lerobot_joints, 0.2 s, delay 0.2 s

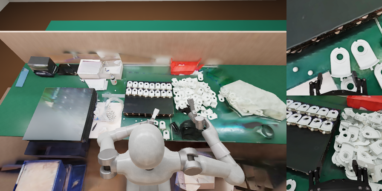R joints -22 66 7 -117 65 31 -7, 465 -332 195, 80 20 -57, 27 -96 3, 71. L joints -42 14 76 -99 -110 37 78, 358 -57 61, 35 -17 -92, -41 -91 1, 71. Camera -81 14 1349, 51 1 -86, -3 -100 -2
{"right_j1.pos": -22.1, "right_j2.pos": 65.8, "right_j3.pos": 7.0, "right_j4.pos": -116.9, "right_j5.pos": 65.1, "right_j6.pos": 30.6, "right_j7.pos": -6.9, "right_grip.pos": 100, "left_j1.pos": -42.1, "left_j2.pos": 14.4, "left_j3.pos": 76.4, "left_j4.pos": -99.4, "left_j5.pos": -109.5, "left_j6.pos": 36.8, "left_j7.pos": 78.5, "left_grip.pos": 100}

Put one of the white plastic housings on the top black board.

{"right_j1.pos": -22.1, "right_j2.pos": 65.8, "right_j3.pos": 7.0, "right_j4.pos": -116.9, "right_j5.pos": 65.1, "right_j6.pos": 30.6, "right_j7.pos": -6.9, "right_grip.pos": 100, "left_j1.pos": -44.2, "left_j2.pos": 12.1, "left_j3.pos": 79.4, "left_j4.pos": -96.6, "left_j5.pos": -110.4, "left_j6.pos": 34.4, "left_j7.pos": 77.4, "left_grip.pos": 100}
